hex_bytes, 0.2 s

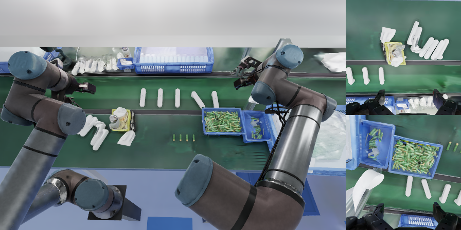R 336 660 591, -8 90 42, -99 -1 -16, 88. L -394 597 511, -1 89 46, -100 -2 2, 88. Camera 1010, -1 84 55, 100 1 0

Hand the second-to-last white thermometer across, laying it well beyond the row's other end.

7298B0B4D7B5878725000800800800800800800000
